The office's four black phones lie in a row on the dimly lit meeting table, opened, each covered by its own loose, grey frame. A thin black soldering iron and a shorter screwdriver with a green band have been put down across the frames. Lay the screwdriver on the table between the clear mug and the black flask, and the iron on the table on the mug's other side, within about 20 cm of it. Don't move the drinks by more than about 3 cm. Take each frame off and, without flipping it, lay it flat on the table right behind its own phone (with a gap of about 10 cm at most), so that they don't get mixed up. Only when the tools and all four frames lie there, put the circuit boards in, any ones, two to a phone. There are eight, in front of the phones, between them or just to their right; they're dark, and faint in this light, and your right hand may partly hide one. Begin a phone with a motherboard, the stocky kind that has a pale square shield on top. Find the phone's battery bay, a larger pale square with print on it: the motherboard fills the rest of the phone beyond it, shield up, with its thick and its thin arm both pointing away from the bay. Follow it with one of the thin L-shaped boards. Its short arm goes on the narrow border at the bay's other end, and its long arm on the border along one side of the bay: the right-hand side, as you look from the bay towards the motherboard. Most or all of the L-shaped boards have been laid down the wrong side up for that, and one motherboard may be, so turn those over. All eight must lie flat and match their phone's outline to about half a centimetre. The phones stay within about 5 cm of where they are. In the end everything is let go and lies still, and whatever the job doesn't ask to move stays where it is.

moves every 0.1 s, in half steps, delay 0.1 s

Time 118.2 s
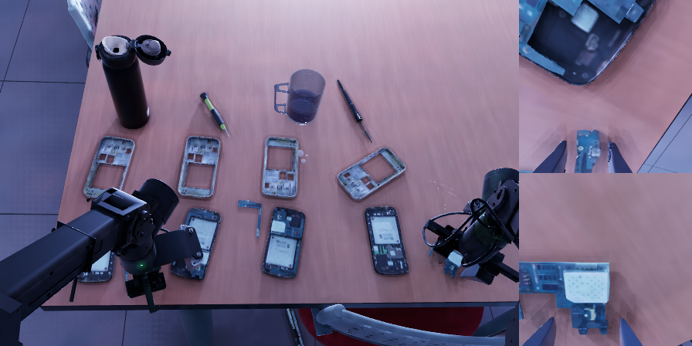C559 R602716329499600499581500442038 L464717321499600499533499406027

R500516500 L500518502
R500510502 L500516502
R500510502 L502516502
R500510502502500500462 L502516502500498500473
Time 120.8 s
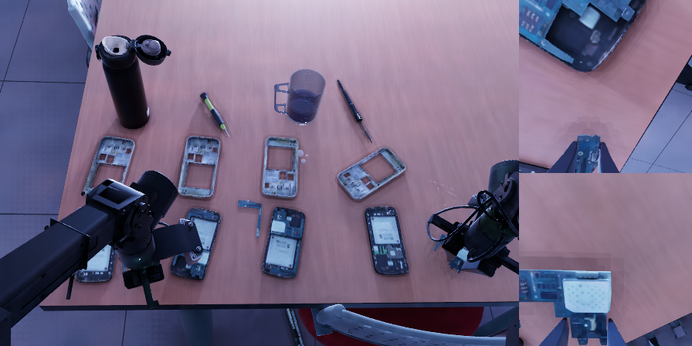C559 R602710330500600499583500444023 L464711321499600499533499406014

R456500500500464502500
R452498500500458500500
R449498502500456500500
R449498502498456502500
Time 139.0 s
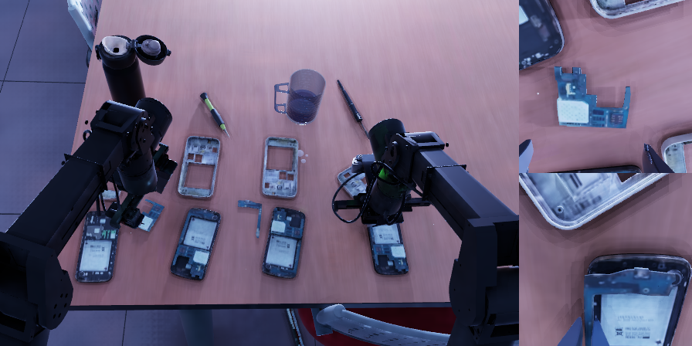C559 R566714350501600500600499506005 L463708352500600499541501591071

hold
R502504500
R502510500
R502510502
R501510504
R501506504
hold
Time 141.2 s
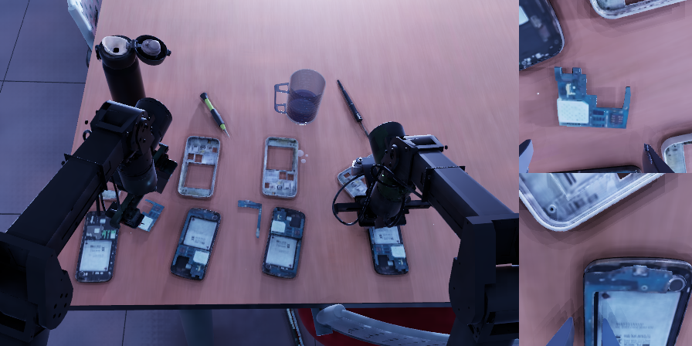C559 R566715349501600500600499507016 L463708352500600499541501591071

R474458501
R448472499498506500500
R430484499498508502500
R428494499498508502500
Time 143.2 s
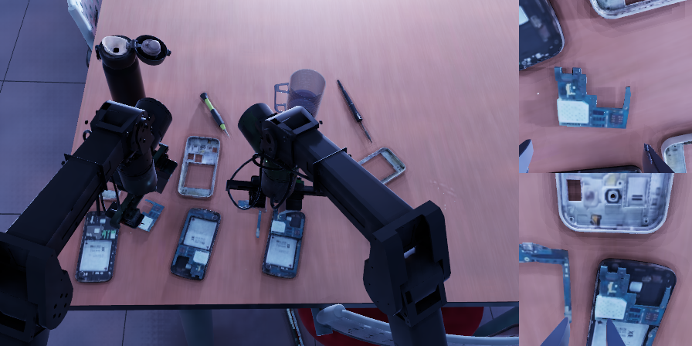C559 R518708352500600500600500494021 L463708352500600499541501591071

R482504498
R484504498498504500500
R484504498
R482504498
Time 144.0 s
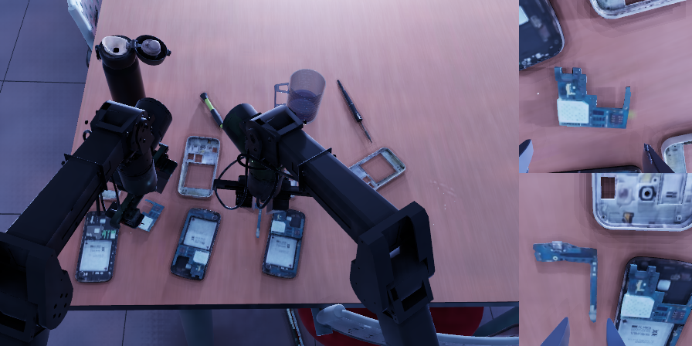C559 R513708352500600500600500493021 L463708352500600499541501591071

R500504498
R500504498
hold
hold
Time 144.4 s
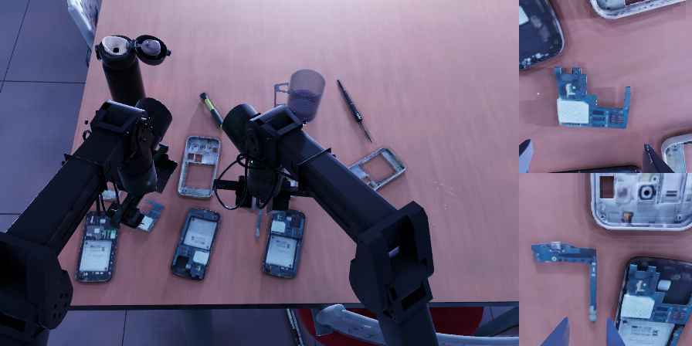C559 R513708352500600500600499492021 L463708352500600499541501591071

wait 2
R498520498 L502520500
R498540498 L504540501
R496546499 L506544503
R496540503 L507538507504498499500
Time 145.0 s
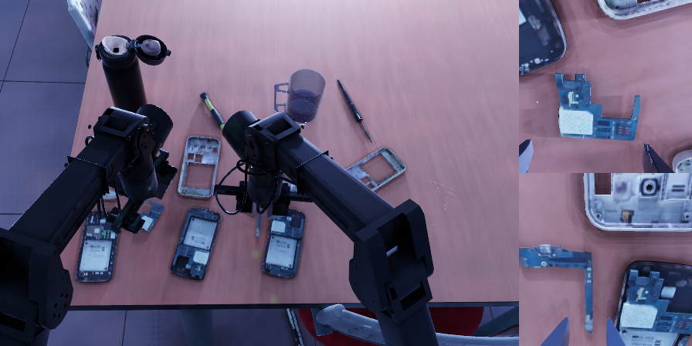C559 R514713351501600499600499492021 L463712351500600497541503591071

R496532503 L505530507
R496526501 L505524507
R496518501 L503518504
R496516501 L503516504
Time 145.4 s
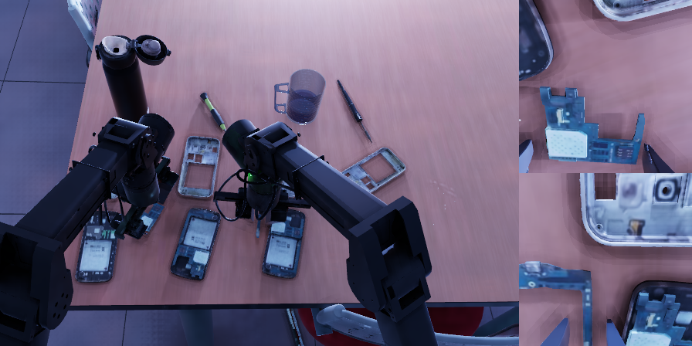C559 R513717351501600499600499492021 L463717351500600498540502592071

R498514502 L503516504
R496514501 L503514504
R496514501500502500479 L503514504502500500460
R496514501500502500479 L504514502500500500460
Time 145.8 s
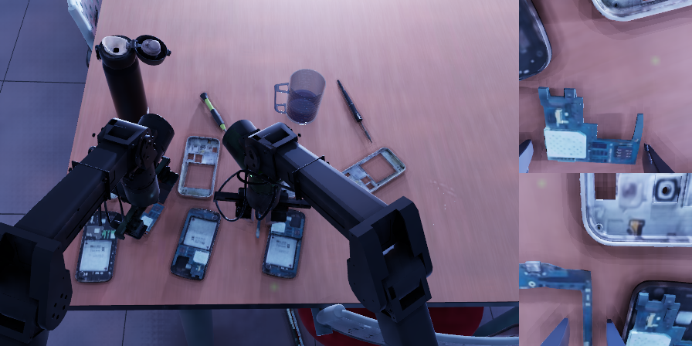C559 R513717351500600499600500492016 L463717352501600500540500592065

R506514501499500496491 L501514494496500501460
R508514499 L499514494496500501460
R508512499 L499512494496500501460
R506512499 L499512494
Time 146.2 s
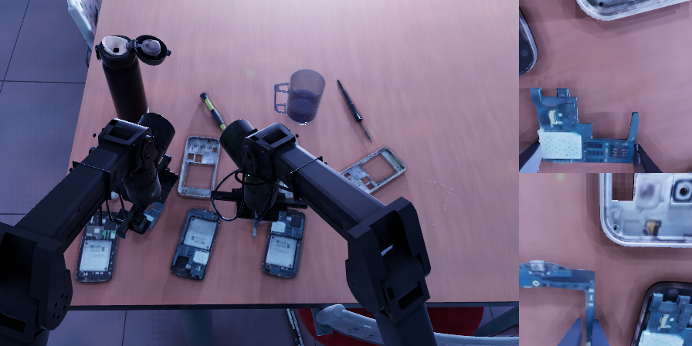C559 R512717351499600500600501492005 L464717353501600501540499592058

R506496499 L499494494
R508478499 L499476494
R508464497 L499462494
R506450499 L500450498
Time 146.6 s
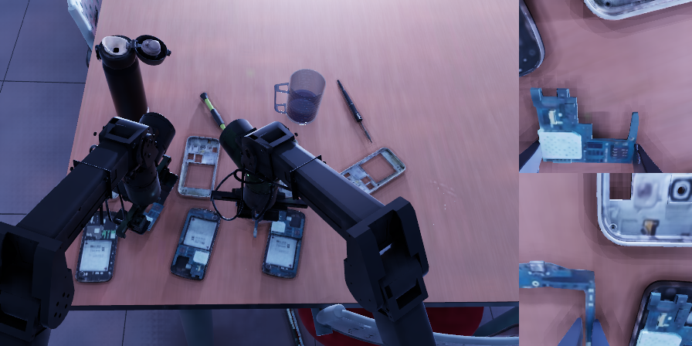C559 R512717351501600498600499492005 L463716352500600498540502592058

R500460502 L502462502
R500474502 L502480500
R500482502 L504486502
R499482504 L503486504
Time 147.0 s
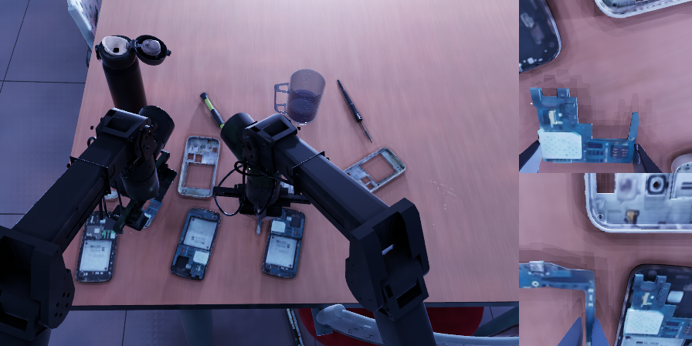C559 R513713351502600497600498491005 L463712352500600497540503592058

R499484504 L503486504
R498484504 L503488504
R498486504 L501488504
R500490502 L501490504
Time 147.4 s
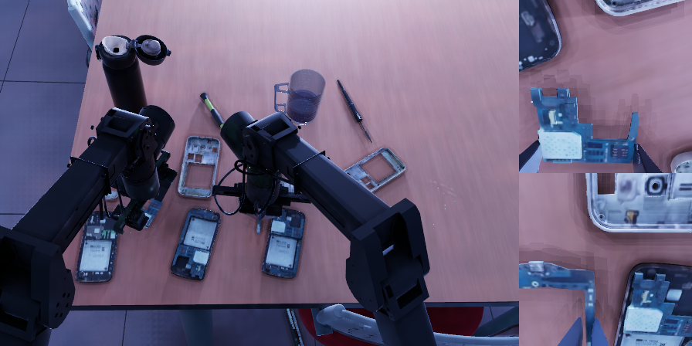C559 R513712351501600498600499491005 L464712352500600497540503592058

R500494500 L501492504
L500494502
hold
hold
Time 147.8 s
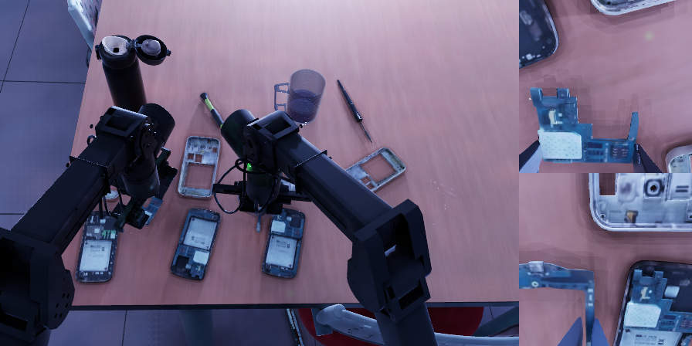C559 R513711351501600498600499491005 L464711352500600498540501592058

hold
hold
L494500497500510500506
L487500494500518500500
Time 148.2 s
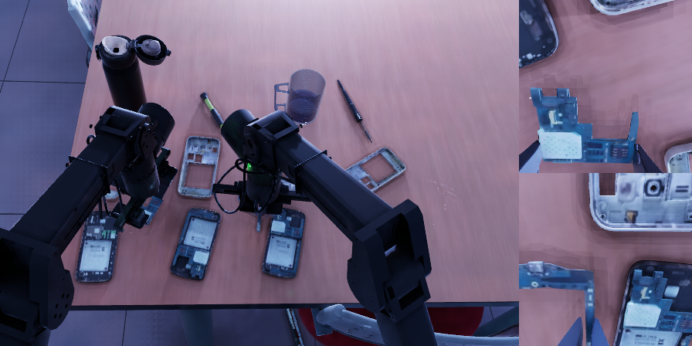C559 R513711351501600498600499492005 L464711352500600498541501591058

L479498493502530500500
L474498495502538500500
L472496494502544500500
L471498492502546500500
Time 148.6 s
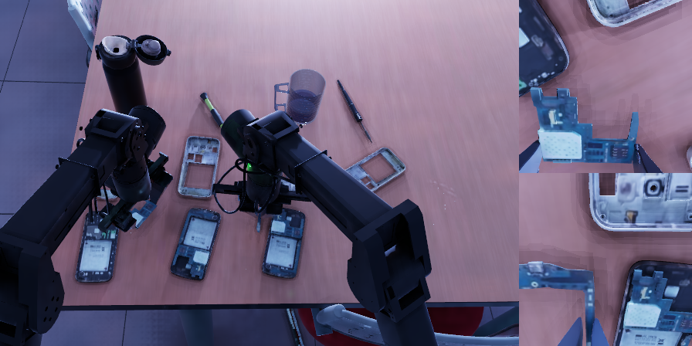C559 R513711351501600498600499492005 L460710350500600498556502583059

L471498492502548500500
L471496492502548500500
L471498492502548500500
L471498492502548500500
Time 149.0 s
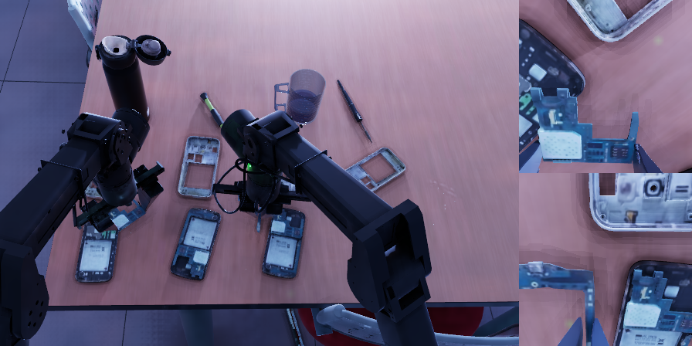C559 R513711351501600498600499492005 L454710347500600497577502564059

L470498494502548502500
L470498494502548502500
L471498492502548500500
L471498492502550500500
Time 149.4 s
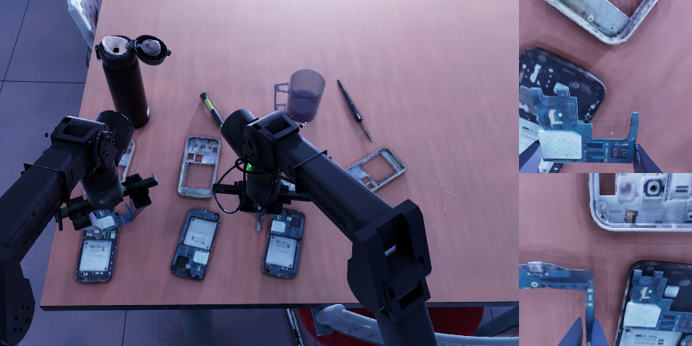C559 R513711351501600498600499492005 L449709345498600497592502540059

L473498492502548500500
L474500495502544500500
L480504495502536500500
L484506498502528500500
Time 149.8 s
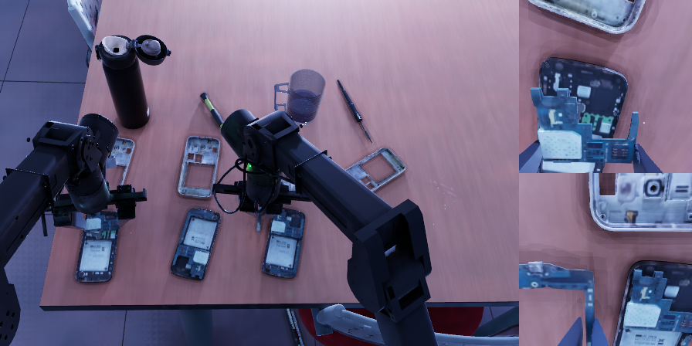C559 R513711351501600498600499492005 L443709342498600498599502514059

L488508500502522500500
L490512501502518500500
L496514501502510498500
L499516504502506498500
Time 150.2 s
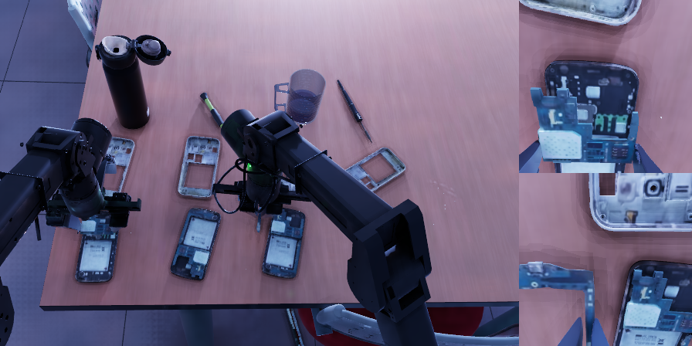C559 R513711351501600498600499492005 L441710341498600498600503501059

L499516506
L499518504
L501516504
L501510504
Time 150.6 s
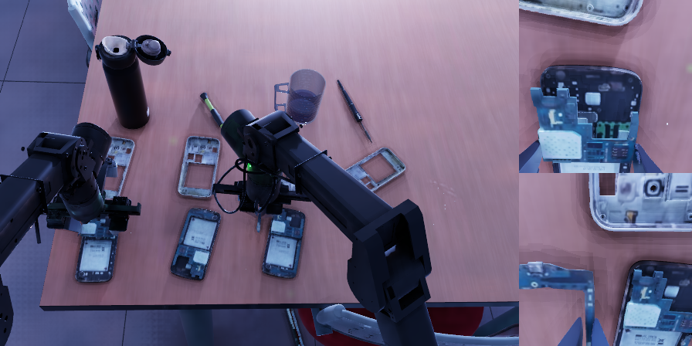C559 R513711351501600498600499492005 L441713341498600499600502500059

L501506504
L502506502
L502506502
L502506502
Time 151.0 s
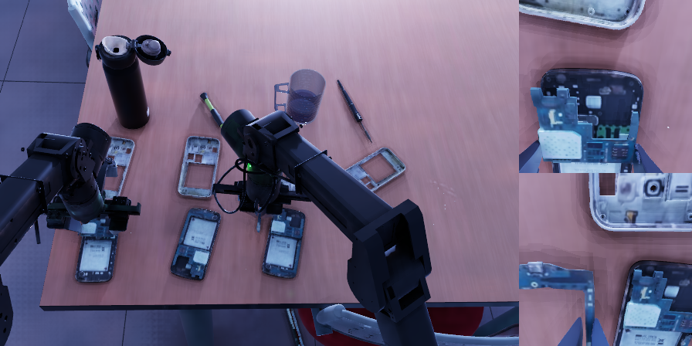C559 R513711351501600498600499492005 L440713342498600500600502500059

L502504500
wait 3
L500504500
L502508502
L500510502
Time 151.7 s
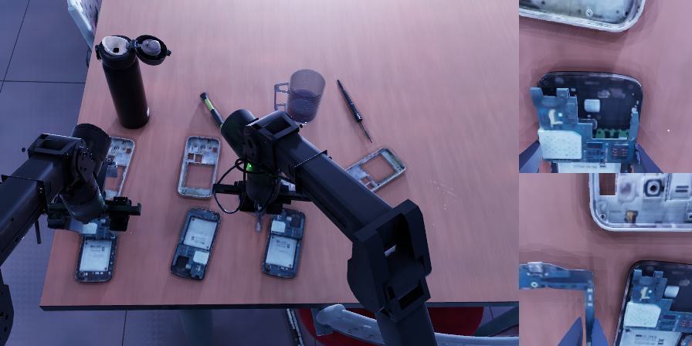C559 R513711351501600498600499492005 L441714342498600499600502500059

L500510500
L500506500
hold
hold
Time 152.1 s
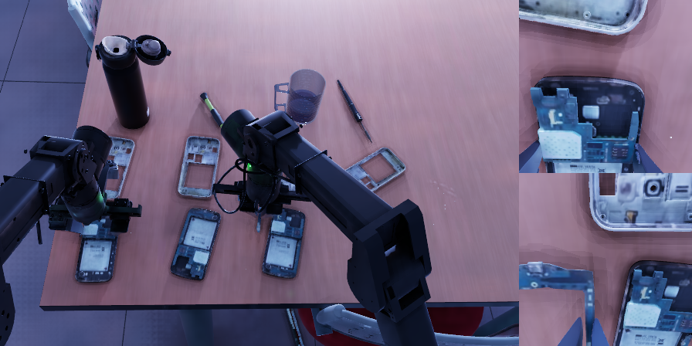C559 R513711351501600498600499492005 L441715342498600499600502500059

hold
L500500500500500500514
L500500500500500500511
L500500500500500500507
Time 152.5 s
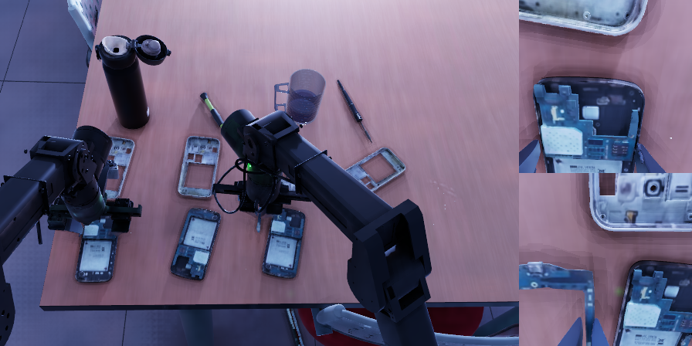C559 R513711351501600498600499492005 L441715342498600499600502500066

hold
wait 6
R498498500506496503506 L500486500
R496496498511490507500 L500472500
R492492497521480511500 L502460498501496496500
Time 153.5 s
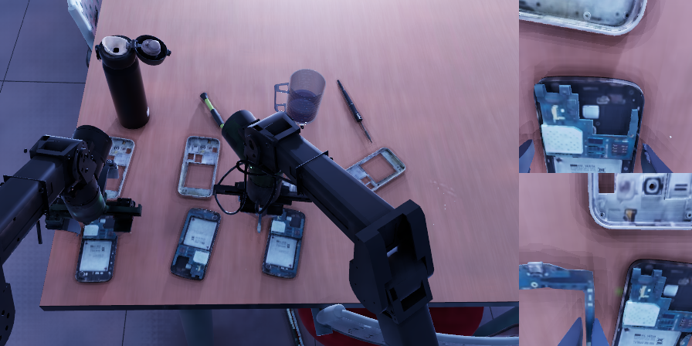C559 R513711351500600500600500493005 L441714342498600499600502500069

R488490498525474513500 L507452495503492492500
R486488500528472516500 L513456494506484485500
R486488502528472516500 L519466494507478477500
R486488502528474516500 L523476493508472471500
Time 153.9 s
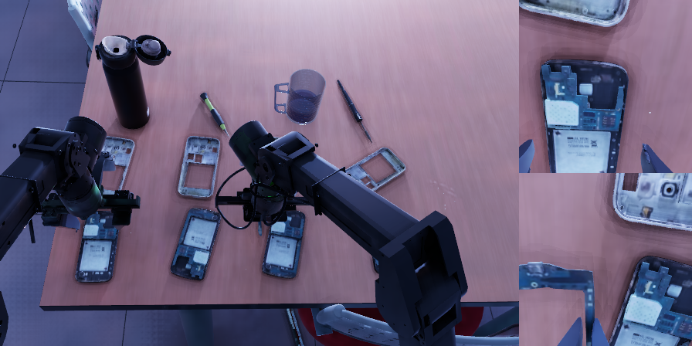C559 R513709349491599513599508508005 L443708342505600501600495505069

R484490502526474515500 L527480495510468467500
R484490502525474513500 L529478498512468467500
R484490500523476513500 L528478500512468467500
R484490500523476513500 L528478502510468467500
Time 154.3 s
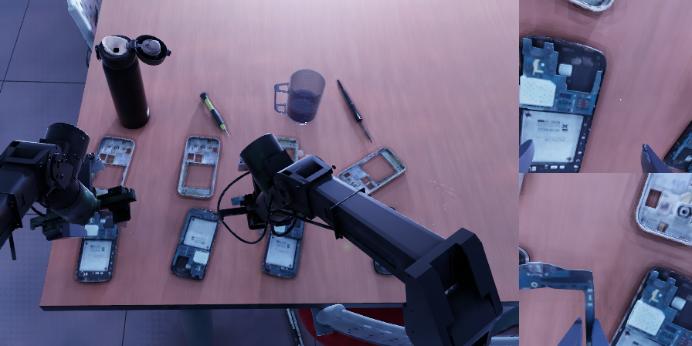C559 R512707348481595526596513524005 L447705339522597509595476522069

R484490500520478515500 L528480502511468465500
R484490500520478515500 L530478500513468465500
R486490500521478513500 L530478500513468465500
R486490500521480513500 L532476502511468463500
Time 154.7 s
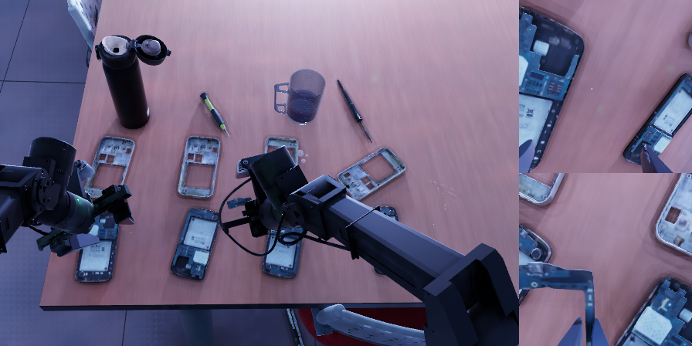C559 R510705347471589534591516538005 L452703338538590520582457538069

R486490502519480512500 L532476504509470461500
R486490502519480512500 L532474502505474460500
R488490500519480512500 L534472502501478458500
R488490500519480512500 L534472500500482456500
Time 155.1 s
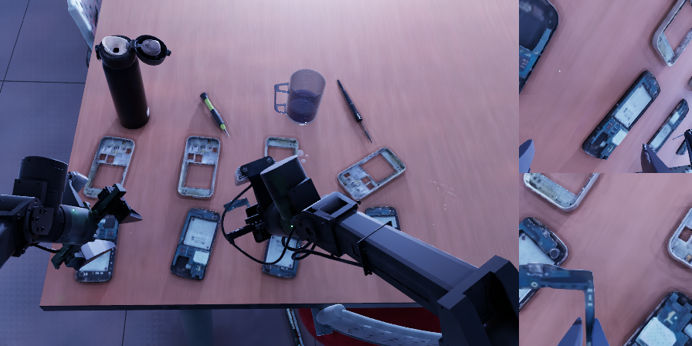C559 R509704346461583539585516550005 L457700337553579530562439550069

R486488500519480512500 L534472498498486455500
R486488500519480512500 L536470499496488453500
R486488500519480512500 L537470497494490453500
R486488500519482512500 L537470497494492453500
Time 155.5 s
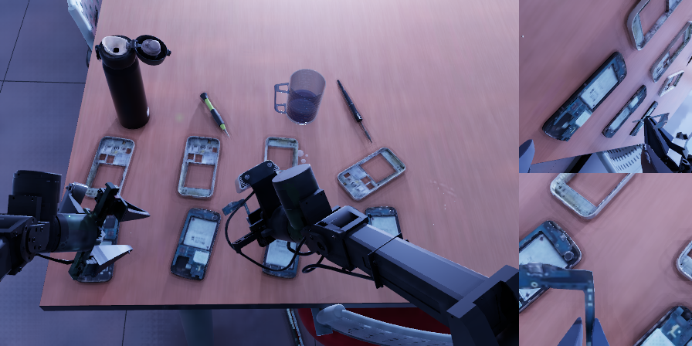C559 R508703346452577543578515560005 L463697336569564533539428557069

R488488500519482512500 L535470496494492453500
R488488498519482512500 L537468497494496453500
R488488498517480512500 L539464497492498455500
R486488498517482510500 L539466495489504458500
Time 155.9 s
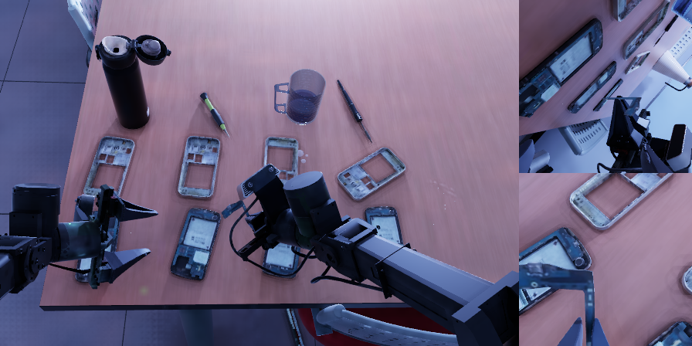C559 R508701345444569545571513569005 L469694334583545534515424563069

R488488500515484510500 L537472493486508464500
R490490501513486508500 L531478494488508470500
R490492499507490507500 L519484496494506483500
R492494499507492507500 L515486496496506487500
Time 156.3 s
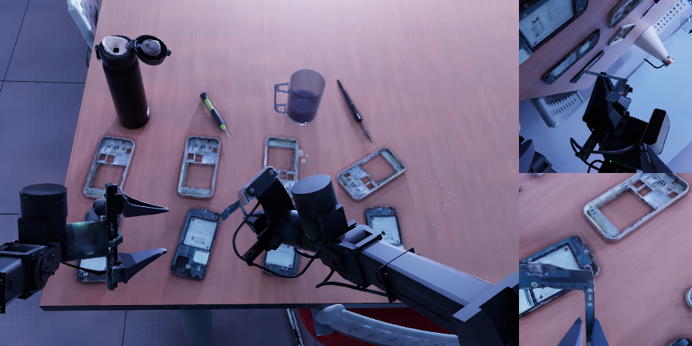C559 R507700345438564545565511575005 L475690333591530529502428569069

R492494499507492507500 L515486496496508487500
R492494499507492507500 L519484496494510485500
R492494499507492507500 L519482496494510485500
R492494499507492505500 L519482496494510485500
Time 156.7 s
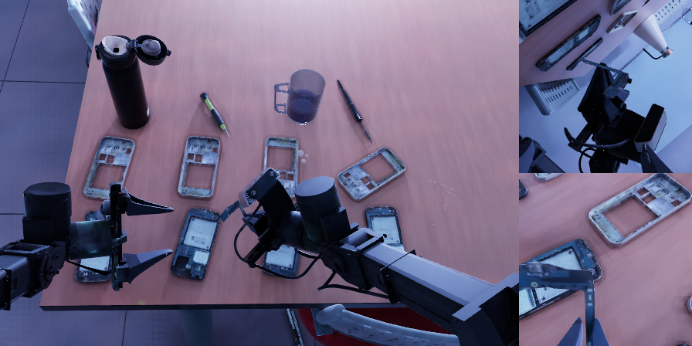C559 R506700345435561545563510577005 L477689333594525524500431572069

R492494499507492505500 L515484496496508487500
R494496499505494505500 L508488497499506492500
R494496499501496504500 L504492499
R494496499 L504494499
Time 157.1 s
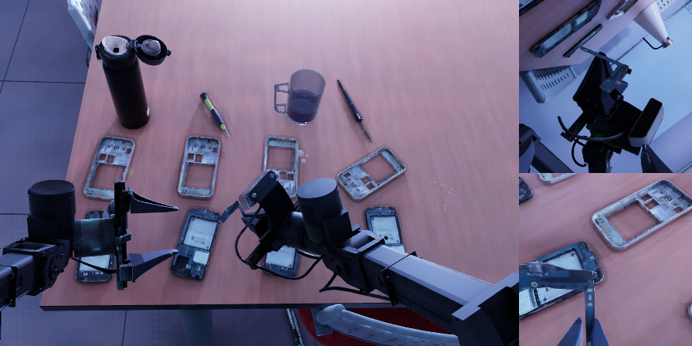C559 R506700345433559545561508579005 L479688332596521521498433575069

R494496499 L502494498
R496496501 L502492498
L502494500
L502496500
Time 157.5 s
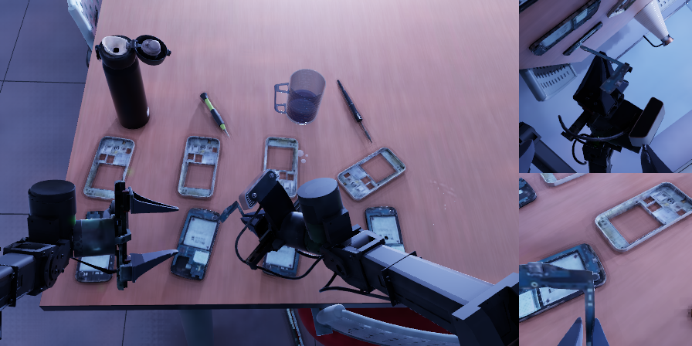C559 R506699344432559544560509580005 L479687332596520520498433574069

hold
hold
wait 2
R498498498506494503500 L515492496491508489500
R497496496511488505500 L531484492482518480500
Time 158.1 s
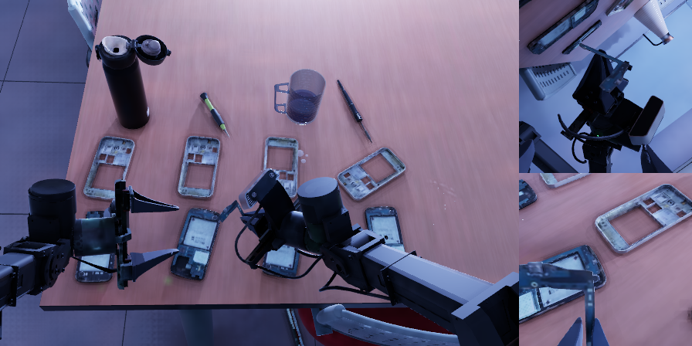C559 R505699345431558544559509580005 L479687332596519519498433574069

R497496496515484508500 L542478489479524473500
R495496493515484508500 L544476489478524471500
R495494493517484508500 L547482494485516478500
R495492493517484506500 L549484496490510487500
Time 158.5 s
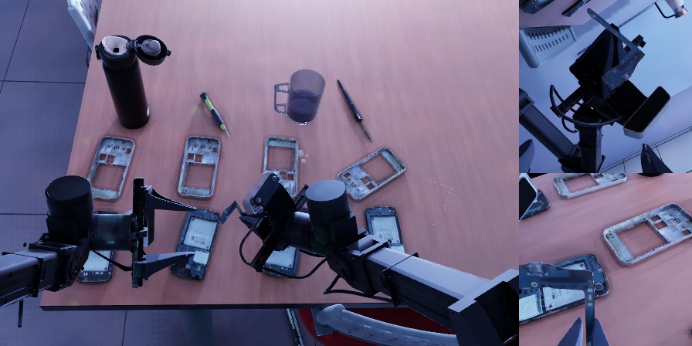C559 R505698344425550543552505585005 L487684330600505504499443582069

R497496496512488504500 L530488500495504493500
R497496496509488505500 L511494505
R497498494511486505500 L499500508
R497496494515484508500 L497500508
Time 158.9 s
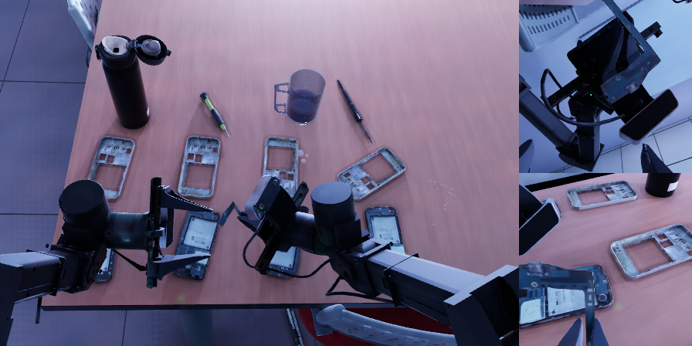C559 R504696344420544540545500589005 L492682329600500499501446584069

R497494494517484508500 L497502508
R495494493517484508500 L499502508
R495492491515482508500 L499502506
R495494491515482508500
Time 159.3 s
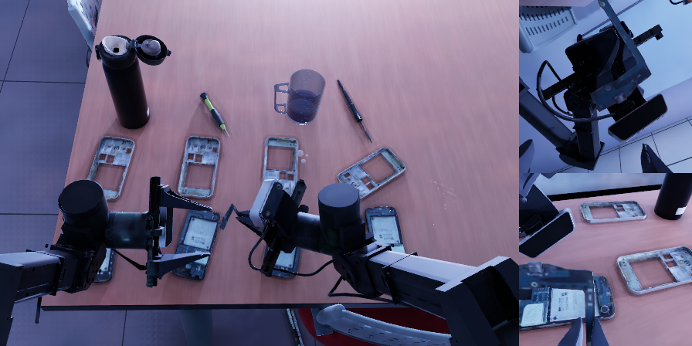C559 R503695343414536536536493593005 L492682330600500500500446584069

R495494491517484508500
R495494491517484508500
R495494493517482508500
R497494494517482508500
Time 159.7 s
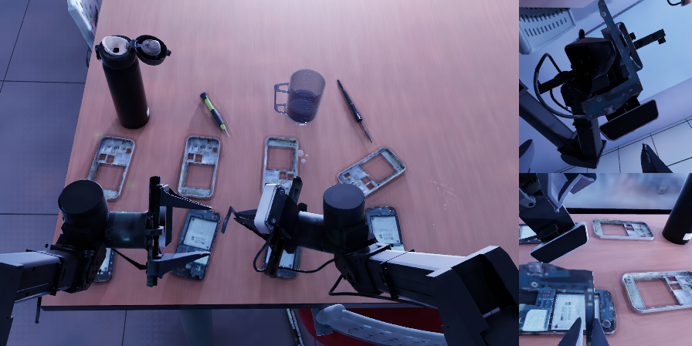C559 R502694342409527530527485595005 L492682330600500501499446584069

R495492493517482508500
R495490493517482508500
R495490493517484508500
R495492493517484508500
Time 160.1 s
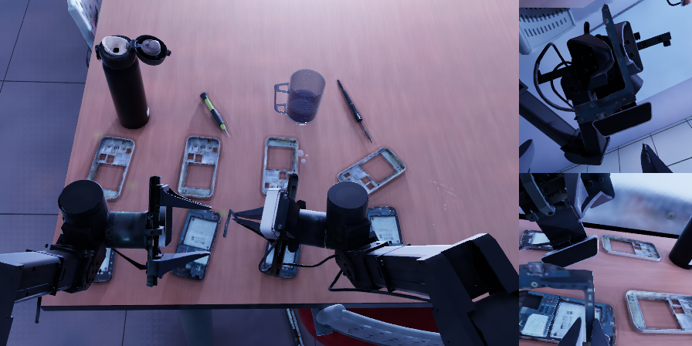C559 R501692342404519522517477596005 L492682330600500501499446584069

R495490493517482508500
R495490493517482508500
R495492493517482508500
R495494493517484508500
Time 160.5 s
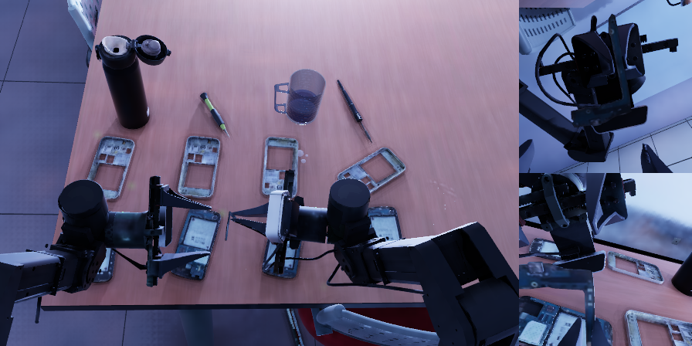C559 R500691341402512513509468594005 L492682330600500501499446584069

R497492494517484508500
R497492494517484508500
R497492494517484508500
R497494494515484508500
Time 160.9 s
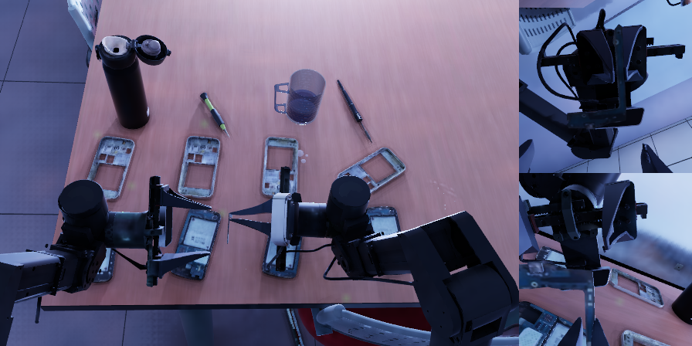C559 R499689340400505504501458591005 L492682330600500501499446584069

R497494494515484508500
R497496496507492505500
hold
hold
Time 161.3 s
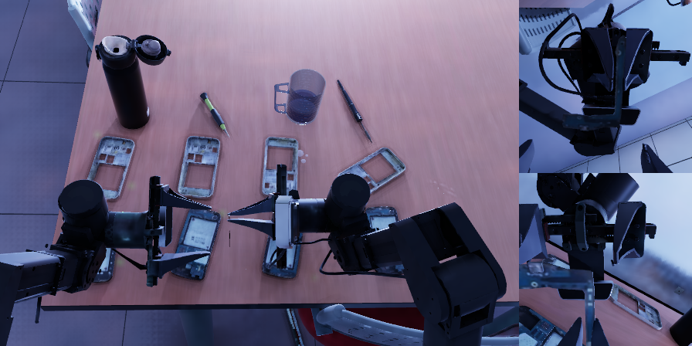C559 R499688340400501496496450586005 L492682330600500501499446584069

hold
R502504502
R502504502
hold
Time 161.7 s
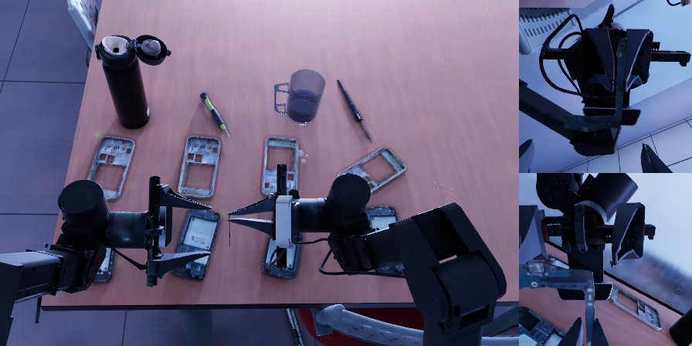C559 R499688340400500496496450587005 L492682330600500501499446584069

L514496500500500498500
L525494497502500496500
L527494495
L523496497
